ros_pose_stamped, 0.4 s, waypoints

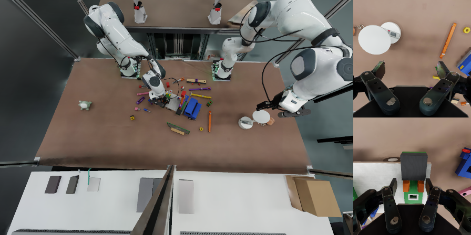R 401 -100 92, -8 7 -99, -42 -91 -3, 56. L 607 546 436, -4 3 -100, 12 -99 -4, 84. Camera 877 25 1053, -31 0 -95, -2 100 0
right_pose: {position: {x: 0.4007, y: -0.0996, z: 0.0921}, orientation: {x: -0.976, y: 0.211, z: 0.047, w: 0.027}}
right_gripper: {position: 0.0564}
left_pose: {position: {x: 0.6074, y: 0.5458, z: 0.4359}, orientation: {x: -0.998, y: -0.060, z: 0.017, w: 0.018}}
left_gripper: {position: 0.0845}

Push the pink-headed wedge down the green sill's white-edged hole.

right_pose: {position: {x: 0.4025, y: -0.1059, z: 0.1150}, orientation: {x: -0.975, y: 0.217, z: 0.046, w: 0.029}}
left_gripper: {position: 0.0846}
